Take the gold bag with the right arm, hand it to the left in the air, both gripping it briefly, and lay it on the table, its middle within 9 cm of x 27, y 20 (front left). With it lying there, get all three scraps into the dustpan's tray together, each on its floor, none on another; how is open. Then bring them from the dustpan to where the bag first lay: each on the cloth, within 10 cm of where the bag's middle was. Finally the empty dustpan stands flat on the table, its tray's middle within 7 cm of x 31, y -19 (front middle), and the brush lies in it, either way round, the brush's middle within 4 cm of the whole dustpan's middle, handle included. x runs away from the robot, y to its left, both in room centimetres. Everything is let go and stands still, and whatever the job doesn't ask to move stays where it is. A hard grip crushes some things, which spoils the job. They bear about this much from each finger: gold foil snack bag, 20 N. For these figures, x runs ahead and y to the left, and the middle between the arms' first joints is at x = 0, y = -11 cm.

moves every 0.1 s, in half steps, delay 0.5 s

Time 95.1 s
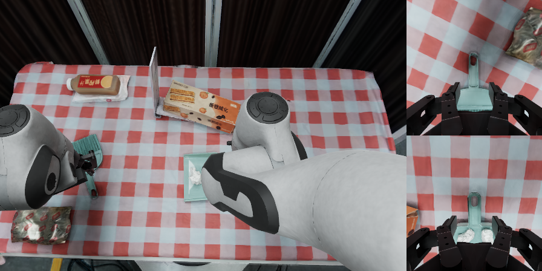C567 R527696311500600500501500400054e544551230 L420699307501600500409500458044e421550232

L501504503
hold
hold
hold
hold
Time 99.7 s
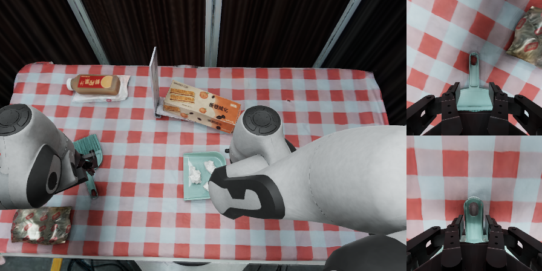C567 R527708312498600500500500400033e548557243 L421700307500600499409500458044e421550233

R574498488497516501490
R585496491497518501490
R571496494497516501490
R574494497497520501490
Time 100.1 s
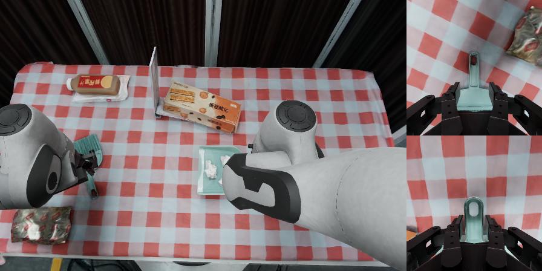C567 R537701311497600501494501400033e548553234 L421700307500600499409500458044e421550233

R577494501496524500490
R586492506496528499490
R592492511494534498490
R597494515493538495490
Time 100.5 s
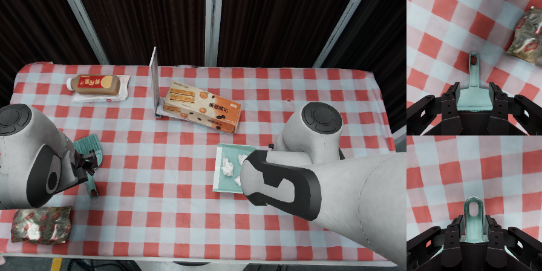C567 R551700310497600501484501401033e551552232 L421700307500600499409500458044e421550233

R592498517493536495490
R593504520491536494490
R595510521491538494490
R592516522490536494490
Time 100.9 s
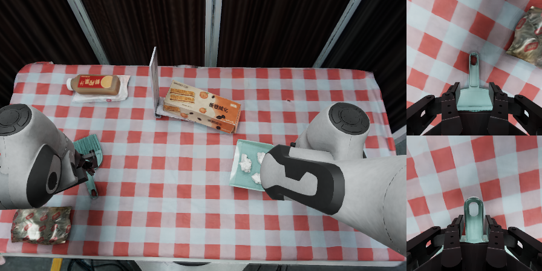C567 R563699309498600501473501404033e553552231 L421700307500600499409500458044e421550233

R596518523490536494490
R596520523490536494490
R592520522491534494490
R571520517491526494490
